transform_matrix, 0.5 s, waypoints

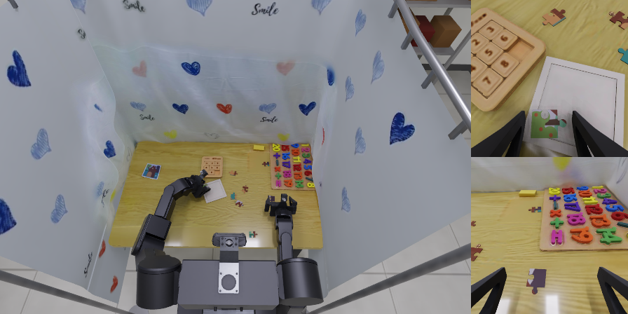R 447 -228 69, 94 0 -35, -1 -100 -2, 99. L 532 136 24, 42 -56 -71, -80 -60 0, 50. Camera -145 -12 1288, 56 0 -83, 1 -100 1
right matrix: 0.354 -0.013 0.935 0.447 -0.028 -1.000 -0.004 -0.228 0.935 -0.024 -0.354 0.069; gripper: 0.099
left matrix: 0.425 -0.803 0.418 0.532 -0.571 -0.596 -0.564 0.136 0.702 0.001 -0.712 0.024; gripper: 0.050

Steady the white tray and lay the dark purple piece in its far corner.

right matrix: 0.473 -0.040 0.880 0.454 -0.034 -0.999 -0.027 -0.221 0.880 -0.017 -0.474 0.058; gripper: 0.074
left matrix: 0.427 -0.797 0.428 0.521 -0.556 -0.604 -0.571 0.132 0.713 0.006 -0.701 0.052; gripper: 0.046
